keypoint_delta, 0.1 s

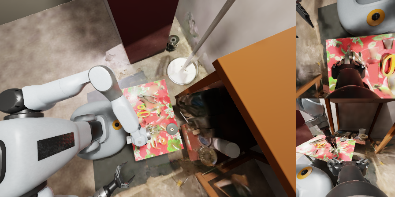R -117 752 -394, 70 59 40, 50 0 -87, 102. L -26 834 -213, 6 96 -28, -20 28 94, 25. Camera 888, 0 99 15, 100 0 0

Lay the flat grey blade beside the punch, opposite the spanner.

L500515494505493475495508523
